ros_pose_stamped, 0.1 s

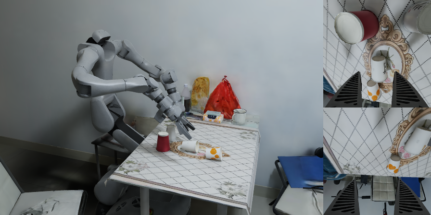R 645 -223 194, 70 7 -71, -11 99 0, 109. L 557 -50 117, 40 -23 -89, 11 97 -21, 88. Camera 1008 -1664 878, -33 88 -34, 94 35 0
right_pose: {position: {x: 0.6454, y: -0.2226, z: 0.1945}, orientation: {x: -0.050, y: 0.924, z: 0.019, w: 0.380}}
right_gripper: {position: 0.1089}
left_pose: {position: {x: 0.5566, y: -0.0500, z: 0.1165}, orientation: {x: 0.030, y: 0.971, z: -0.113, w: 0.211}}
left_gripper: {position: 0.0884}

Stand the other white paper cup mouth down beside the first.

right_pose: {position: {x: 0.6454, y: -0.2228, z: 0.1944}, orientation: {x: -0.050, y: 0.924, z: 0.019, w: 0.380}}
right_gripper: {position: 0.1106}
left_pose: {position: {x: 0.5668, y: -0.0480, z: 0.1129}, orientation: {x: 0.023, y: 0.970, z: -0.113, w: 0.213}}
left_gripper: {position: 0.0897}
